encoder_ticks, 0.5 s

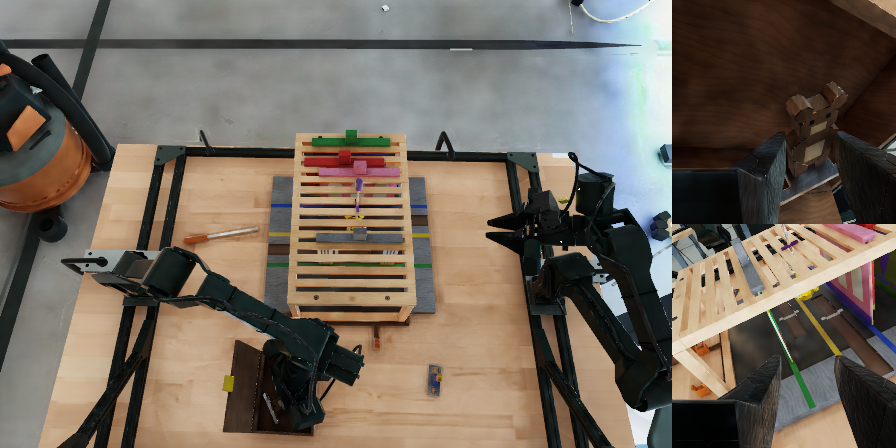R joints -75 19 29 -56 -57 -21, 72 -291 214, 18 91 -37, 90 -30 -31, 30. L joints -21 131 97 -63 33 -43, -241 120 49, -47 29 -84, -84 -44 32, 26. Camera -297 12 1047, 41 1 -91, 2 -100 0
1199,2261,2374,1407,1394,1811,30,1814,3537,3155,1335,2422,1556,26

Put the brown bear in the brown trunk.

1199,2261,2374,1407,1394,1811,30,1813,3548,3144,1357,2421,1556,20
